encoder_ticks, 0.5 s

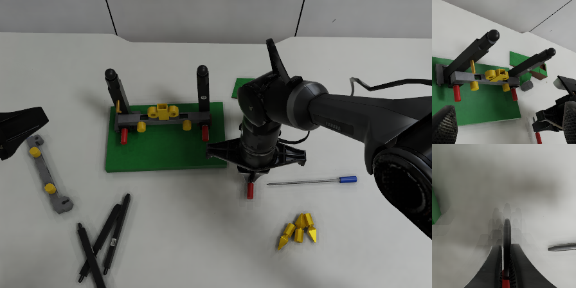R joints 35 123 -76 2 51 36, 303 -76 28, -8 2 -100, -7 -100 -2, 4. L joints 28 62 -25 -81 58 66, 275 237 251, 72 -55 -44, -16 -73 66, 69. Camera 11 -14 700, 47 0 -89, 1 -100 0
2441,3447,1178,2076,2632,2456,4,2370,2755,1763,1130,2706,2796,69

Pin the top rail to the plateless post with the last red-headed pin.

2444,3479,1157,2063,2622,2421,0,2370,2755,1763,1130,2706,2796,70
